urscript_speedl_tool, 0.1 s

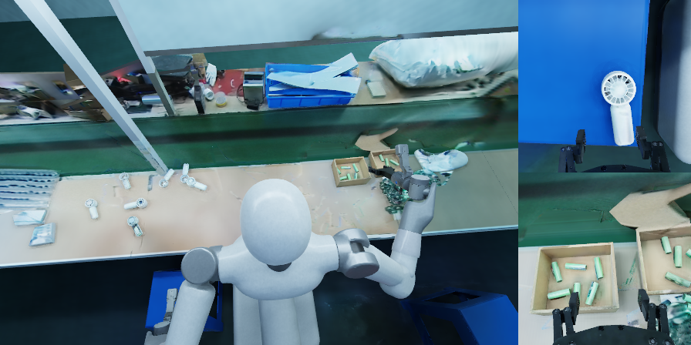R 541 1040 557, -15 69 70, 99 10 11, 69. L -403 1362 -59, -4 97 25, 99 1 12, 59. Camera 1897, -2 89 46, 100 2 0

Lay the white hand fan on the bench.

speedl(in_tool([0.000, 0.000, 0.000, 0.00, 0.00, 0.00]), a=5) # right
rq_move(0) # right
speedl(in_tool([0.000, 0.006, 0.002, 0.00, 0.00, 0.00]), a=5) # left
rq_move(39) # left
